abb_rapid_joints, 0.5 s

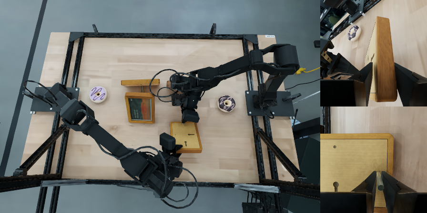R joints -1 106 56 -22 -41 9, -99 -100 45, -65 25 -72, 75 2 -67, 6. L joints -36 143 122 -39 -54 -5, -231 -75 106, 46 -72 -52, -76 -2 -65, 25. Camera -299 -6 884, 30 1 -95, 2 -100 -1
T_ROB_R: MoveAbsJ [-0.6,106.4,56.0,-22.2,-40.8,8.5], vmax, fine, tool0;
T_ROB_R: g_MoveTo 6.2;
T_ROB_L: MoveAbsJ [-36.3,143.0,122.1,-39.4,-53.6,-5.4], vmax, fine, tool0;
T_ROB_L: g_MoveTo 24.5;

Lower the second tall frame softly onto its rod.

T_ROB_R: MoveAbsJ [-0.6,103.8,54.0,-22.9,-40.8,8.5], vmax, fine, tool0;
T_ROB_R: g_MoveTo 30.5;
T_ROB_L: MoveAbsJ [-36.4,143.2,122.5,-39.8,-53.7,-5.5], vmax, fine, tool0;
T_ROB_L: g_MoveTo 0.0;
